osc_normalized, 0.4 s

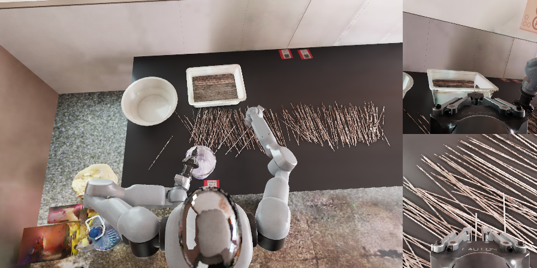R 619 -342 33, 14 -12 -98, -69 -72 -1, 19. L 401 32 297, 92 -35 -17, -32 -93 18, 1. Camera 52 12 1389, 37 -1 -93, -4 -100 -1

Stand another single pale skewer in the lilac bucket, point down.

[0.005, -0.016, -0.017, 0.004, 0.011, -0.014, 0.61, -0.035, -0.004, -0.076, -0.002, 0.004, -0.001, 1.00]
